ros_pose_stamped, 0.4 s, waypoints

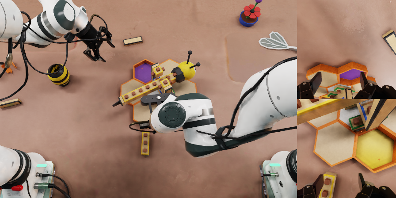R 162 3 100, 20 10 -97, 16 -98 -7, 69. L 479 207 119, -17 -49 -85, 87 -48 11, 76. Camera -89 19 1042, 36 1 -93, 0 -100 -2
right_pose: {position: {x: 0.1622, y: 0.0032, z: 0.0999}, orientation: {x: -0.991, y: -0.076, z: -0.106, w: 0.043}}
right_gripper: {position: 0.0693}
left_pose: {position: {x: 0.4792, y: 0.2067, z: 0.1195}, orientation: {x: 0.837, y: 0.476, z: -0.203, w: 0.178}}
left_gripper: {position: 0.0759}

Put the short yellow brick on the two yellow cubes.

right_pose: {position: {x: 0.1013, y: 0.0477, z: 0.0819}, orientation: {x: -1.000, y: 0.016, z: 0.004, w: -0.001}}
right_gripper: {position: 0.0694}
left_pose: {position: {x: 0.5042, y: 0.3144, z: 0.1218}, orientation: {x: 0.742, y: 0.595, z: -0.187, w: 0.244}}
left_gripper: {position: 0.0758}
